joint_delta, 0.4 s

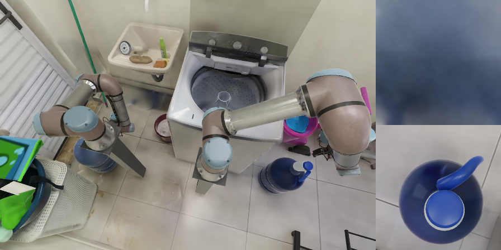R joints 12 -37 91 -143 -91 -97, 275 -926 743, 0 0 -100, -34 94 0, 87. L joints 107 26 86 -176 -62 44, 144 614 260, -50 34 -80, 54 84 2, 88. Camera -240 -242 1788, 43 11 -89, 26 -97 0

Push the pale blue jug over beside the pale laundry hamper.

R500500500500500500501 L513501504494503515499
